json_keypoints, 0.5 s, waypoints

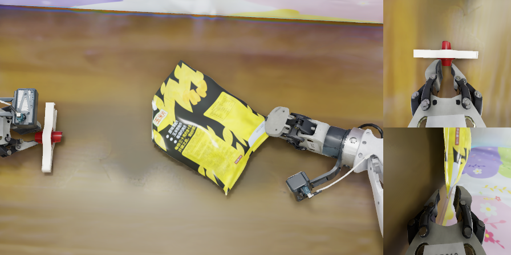R 511 -150 30, 32 90 -29, 10 28 96, 32. L 459 308 22, 7 -62 -79, -99 -12 0, 20. Camera 178 -16 1055, 30 2 -96, 6 -100 0
{"right": {"points": [472.8, -258.6, 65.6, 508.1, -157.6, 5.2, 513.3, -143.1, 55.3]}, "left": {"points": [451.0, 381.8, 115.8, 439.5, 305.6, 21.6, 479.0, 310.3, 21.4]}}

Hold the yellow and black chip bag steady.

{"right": {"points": [472.5, -258.2, 65.7, 508.4, -155.9, 10.2, 512.5, -144.3, 50.0]}, "left": {"points": [451.1, 381.8, 115.8, 449.4, 306.8, 21.6, 469.2, 309.2, 21.5]}}
